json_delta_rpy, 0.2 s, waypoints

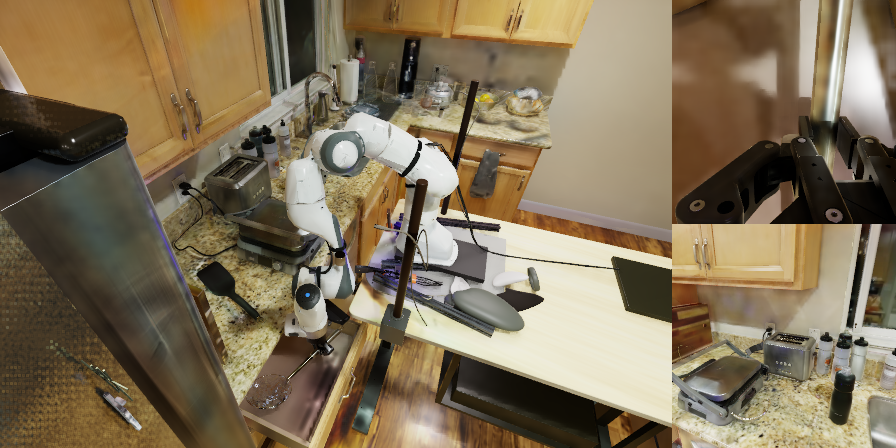R 202 412 -100, 0 -13 -99, -93 36 -5, 20. Camera -88 961 964, 29 -71 -64, -92 -38 0

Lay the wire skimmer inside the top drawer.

{"arm": {"position": {"x": -4.7, "y": 6.6, "z": -25.2}, "rotation": {"roll": 0.2, "pitch": 0.7, "yaw": -5.1}, "grip": 0.00}}
